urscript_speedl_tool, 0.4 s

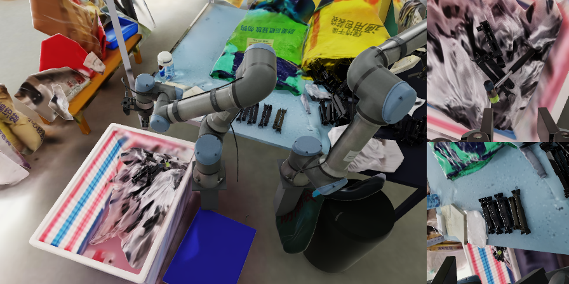R 774 755 980, -65 66 37, 52 74 -42, 88. L -330 1073 948, -20 97 12, -12 -14 98, 35. Camera 1968, 0 79 62, 100 0 0

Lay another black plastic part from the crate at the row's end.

speedl(in_tool([0.000, 0.000, 0.000, 0.00, 0.00, 0.00]), a=5) # right
rq_move(0) # right
speedl(in_tool([0.082, 0.013, 0.078, 0.01, -0.23, -0.11]), a=5) # left
rq_move(151) # left
